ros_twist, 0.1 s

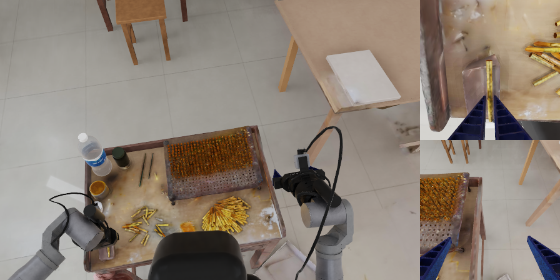R 455 -339 195, 79 11 -60, 13 -99 -1, 103. L 274 319 44, 9 2 -100, 18 -98 0, 13. Camera 6 -50 1248, 48 -2 -88, -6 -100 -2

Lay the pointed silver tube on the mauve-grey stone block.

right_twist: {linear: {x: 0.000, y: 0.000, z: 0.000}, angular: {x: 0.00, y: 0.00, z: 0.00}}
right_gripper: {position: 0.103}
left_twist: {linear: {x: -0.002, y: -0.004, z: 0.090}, angular: {x: 0.00, y: 0.00, z: 0.00}}
left_gripper: {position: 0.013}
